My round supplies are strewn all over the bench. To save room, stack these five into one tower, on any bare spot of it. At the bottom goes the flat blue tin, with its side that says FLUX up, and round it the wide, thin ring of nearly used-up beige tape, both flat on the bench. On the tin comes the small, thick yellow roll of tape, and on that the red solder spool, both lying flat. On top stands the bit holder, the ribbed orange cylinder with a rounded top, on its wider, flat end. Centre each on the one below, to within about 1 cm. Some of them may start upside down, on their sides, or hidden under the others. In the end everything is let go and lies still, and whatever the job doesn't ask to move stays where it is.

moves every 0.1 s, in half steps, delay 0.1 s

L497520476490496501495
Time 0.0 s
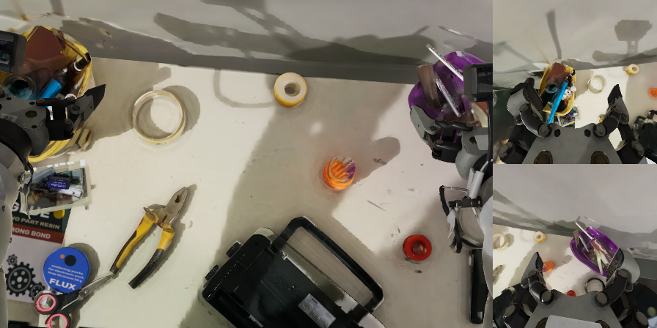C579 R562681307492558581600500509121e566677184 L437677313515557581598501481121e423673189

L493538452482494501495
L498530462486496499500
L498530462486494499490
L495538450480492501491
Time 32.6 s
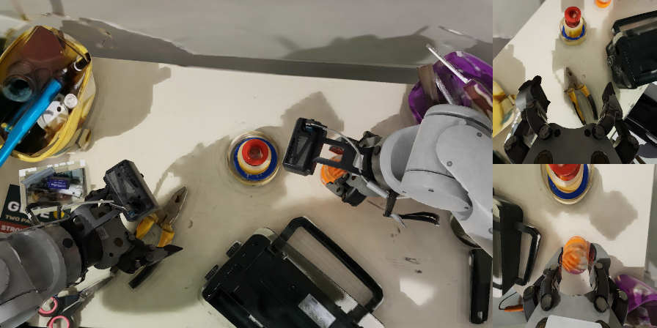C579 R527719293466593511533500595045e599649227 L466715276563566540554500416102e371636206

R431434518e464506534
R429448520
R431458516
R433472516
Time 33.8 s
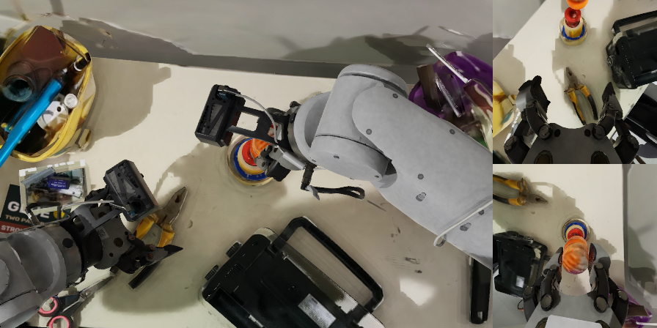C579 R501708298465593512532500595045e585648240 L466715276563566540554500416102e371636206

R484502505
R484502505e493486514
R484502505e493486516
R490500505
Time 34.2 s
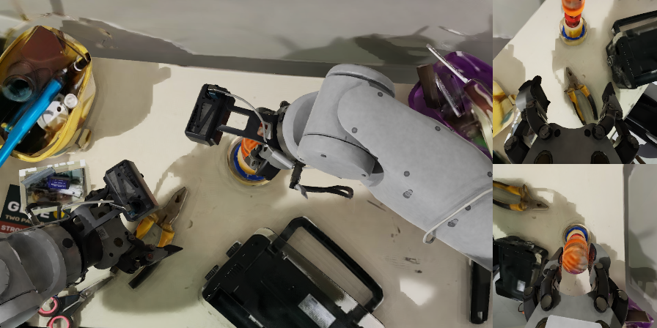C579 R499709299464593512532500595045e583648242 L466715276563566540554500416102e371636206

R494498502
R496498502
R498498502
hold
R498498502
R498498502
R498498502
R498498502
R498498502
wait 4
R502502500
R504506498
R506510498
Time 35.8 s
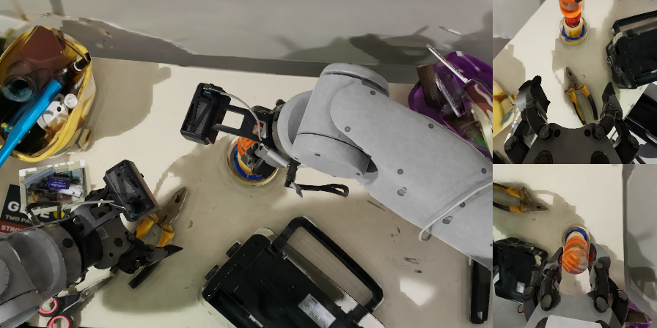C579 R498709299464593513532499595045e582647242 L466715276563566540554500416102e371636206

R508512496
R506510496498500500526
R504508496498500500526
R502506498498500500523
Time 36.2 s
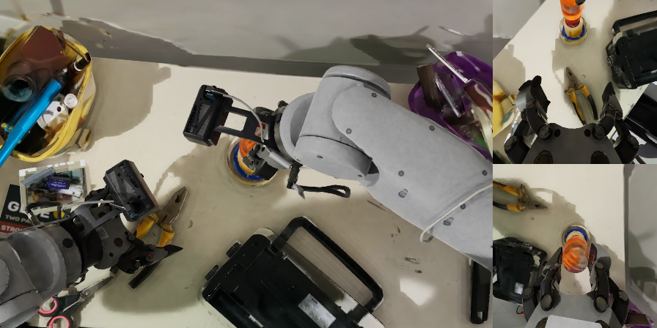C579 R498710299464593512532500595056e583647242 L466715276563566540554500416102e371636206

R502506496498500498506e504492504
R508484494500500498523e512486505
R516464495500500500522
R522436497500500500528
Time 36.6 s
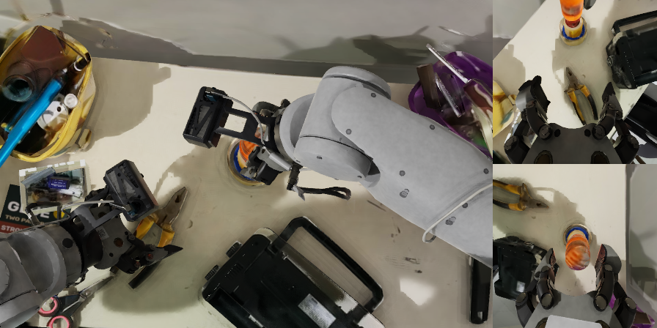C579 R499708298464593512532500595089e584645243 L466715276563566540554500416102e371636206

R524420497500502500517
R520402499502500500523
R522394497502500500515
R518400499502500500511e531440514
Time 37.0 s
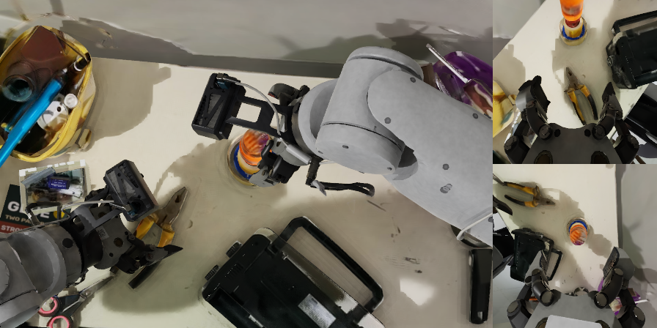C579 R503690296465593511532501595117e589639244 L466715276563566540554500416102e371636206

R516412501e529436516
R514452503
R508484504
R506502498
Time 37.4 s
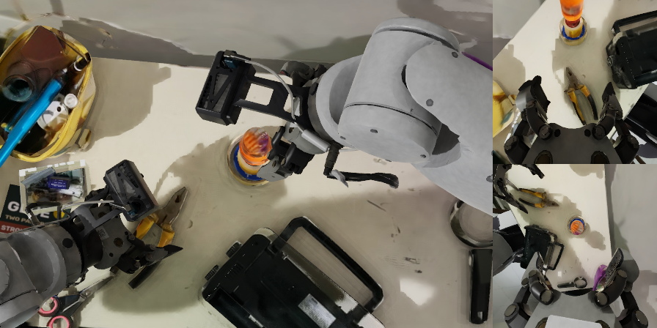C579 R505678297465593512532500595120e592632246 L466715276563566540554500416102e371636206

R504502498
hold
hold
hold
